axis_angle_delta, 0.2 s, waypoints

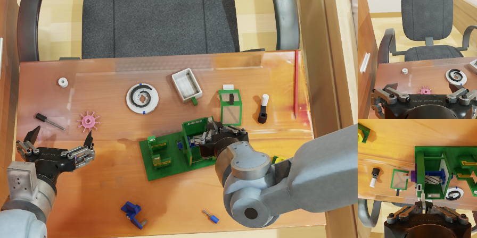R 403 -84 129, 63 13 -77, -20 98 1, 7. L 408 210 131, 79 -13 -60, -15 -99 2, 104. Camera 102 -2 1099, 31 -2 -95, -5 -100 0

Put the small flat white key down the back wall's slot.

right position: -1.2 -1.0 -0.3; rotation: -0.52 0.85 -0.01 1.7; gripper: 0.0
